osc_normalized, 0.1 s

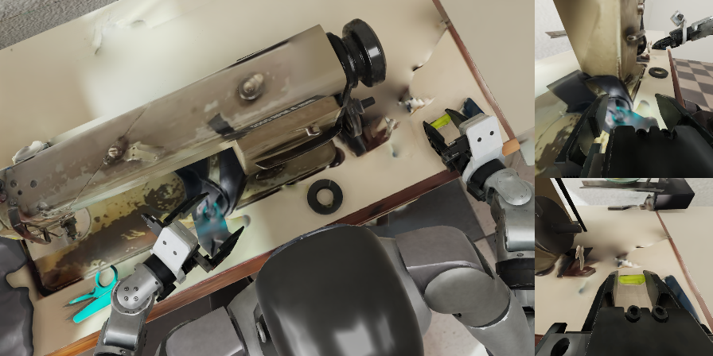R 182 -289 29, 90 12 -42, 13 -99 0, 36. L 166 72 39, 39 -89 -24, -92 -40 1, 67. Camera 30 52 912, 18 -7 -98, -36 -93 0

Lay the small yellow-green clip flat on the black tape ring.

[-0.035, 0.049, 0.010, -0.002, 0.003, 0.078, 1.00, 0.000, 0.000, 0.000, 0.000, 0.000, 0.000, -0.64]
